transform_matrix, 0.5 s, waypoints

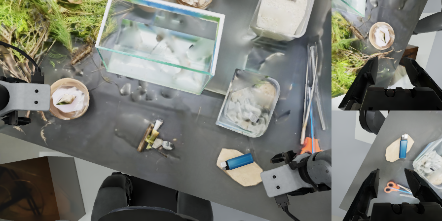R 120 -273 121, -12 19 -97, 95 32 -6, 54. L 257 252 156, 4 -21 -98, -100 -2 -4, 54. Camera 146 5 850, 15 -4 -99, 1 -100 5
right matrix: -0.297 0.947 -0.121 0.120 0.930 0.316 0.191 -0.273 0.219 -0.056 -0.974 0.121; gripper: 0.054
left matrix: 0.012 -0.999 0.043 0.257 -0.977 -0.021 -0.213 0.252 0.214 -0.039 -0.976 0.156; gripper: 0.054

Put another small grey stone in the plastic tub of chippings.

right matrix: -0.224 0.973 -0.062 0.195 0.851 0.226 0.473 -0.138 0.474 0.054 -0.879 0.075; gripper: 0.055
left matrix: 0.017 -0.999 0.045 0.257 -0.974 -0.027 -0.225 0.251 0.226 -0.040 -0.973 0.158; gripper: 0.055
